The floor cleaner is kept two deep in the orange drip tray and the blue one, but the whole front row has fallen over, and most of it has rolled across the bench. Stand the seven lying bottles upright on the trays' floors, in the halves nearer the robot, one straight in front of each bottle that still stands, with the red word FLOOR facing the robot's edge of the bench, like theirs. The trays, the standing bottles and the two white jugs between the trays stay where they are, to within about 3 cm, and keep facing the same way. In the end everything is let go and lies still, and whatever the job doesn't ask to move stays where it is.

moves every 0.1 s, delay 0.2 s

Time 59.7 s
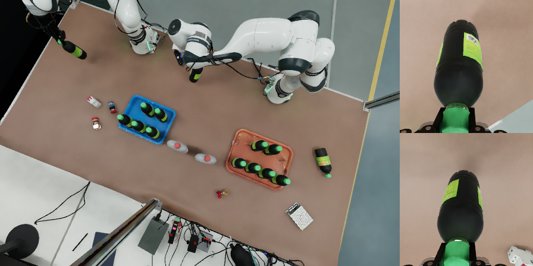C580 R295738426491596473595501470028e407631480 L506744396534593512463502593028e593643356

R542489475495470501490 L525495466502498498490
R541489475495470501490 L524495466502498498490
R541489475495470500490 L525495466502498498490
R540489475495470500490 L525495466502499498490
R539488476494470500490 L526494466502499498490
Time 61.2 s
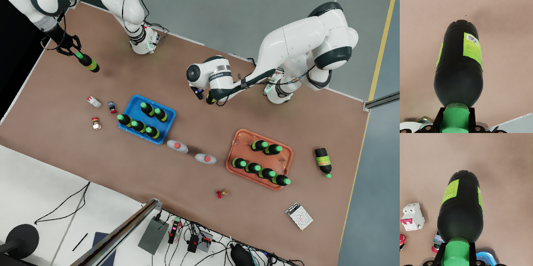C580 R330732400522595476571501570028e404633491 L530742357539589524445501583028e612633356

R532494470496471494490 L527495469504498497490
R532495471496471494490 L527494470504498497490
R532495471496471494490 L527494470504498497490
R533495471496470493490 L527494470504499497490
R533494471497470493490 L526494471505499497490
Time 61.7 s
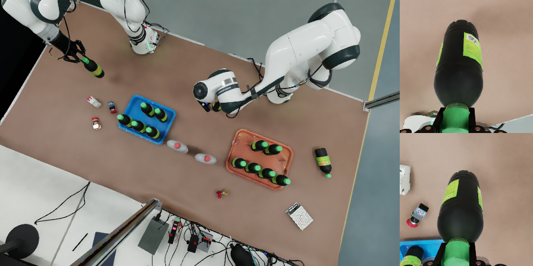C580 R341731391531594485542501591028e397632487 L538742344540587530438502579028e615632355

R533495471497471493490 L526495470505499497490
R533495470497471493490 L526495470505498497490
R534496470498471493490 L527496469504498497490
R535496471498471493490 L527496469504499497490
R536497471498471493490 L527496469504499496490
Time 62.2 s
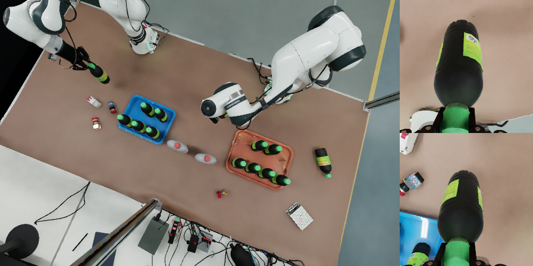C580 R351731383537593497507500600028e391630478 L546742332540585535433501574028e617632353

R536497471498470493490 L528497468504500496490
R536497471499470493490 L528497467504500496490
R536497471499471492490 L527498465504501496490
R536498471500471492490 L527499463503501496490
R536499472500471492490 L526499463503501495490
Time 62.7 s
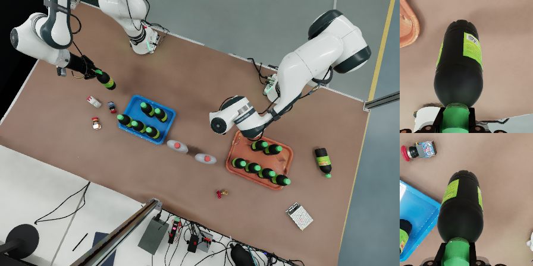C580 R361731373536592512471499596028e388629466 L554742321538583542427499568028e619632350

R537500472500471492490 L525500462504501495490
R537500472500471492490 L524500461505501495490
R537501472501471492490 L523501460505501496490
R537501473501471493490 L522503459505501496490
R536502473502471493490 L522504459504501496490
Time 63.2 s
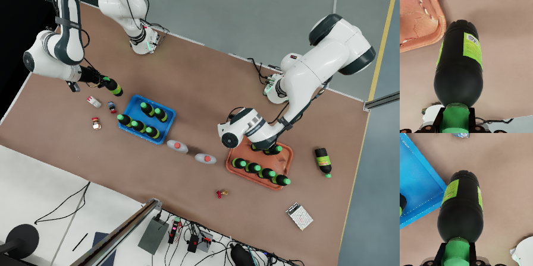C580 R373733364532591525440499580028e388629452 L564741309536582545422499563028e621632347

R535502473502471494490 L522505459504502496490
R534505474502470495490 L522506459504502496490
R531508475502470496490 L522506460504502496490
R528517478502469496490 L521510462504502496490
R525523481503470496490 L520514464504502497490
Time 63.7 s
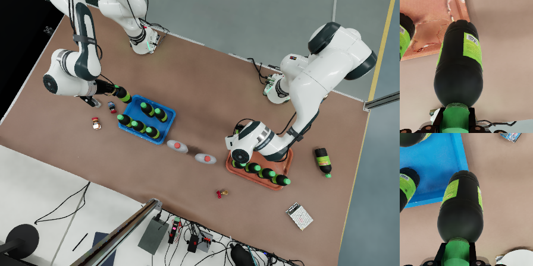C580 R386735353524590536416500555028e391632438 L571742296534581548419499558028e621634342

R516519489503478496490 L514512473504503497490
R510521493503480497490 L511515478504504497490
R505521496502482497490 L508517481503504497490
R503517498501484497490 L506516483503505497490
R503517499501487496490 L506517484503505497490
